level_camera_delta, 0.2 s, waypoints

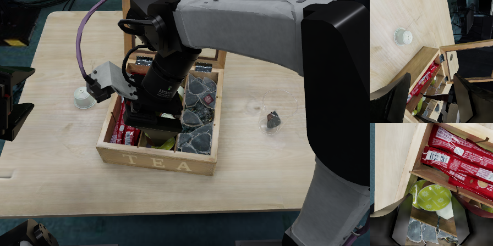R -54 477 279, -46 86 -24, -24 14 96, 59. L -264 379 296, -1 47 88, 28 -84 45, 64. Camera 557, 1 85 52, 100 -1 0

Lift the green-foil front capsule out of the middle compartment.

R502508500499501498490 L500500500501500500501
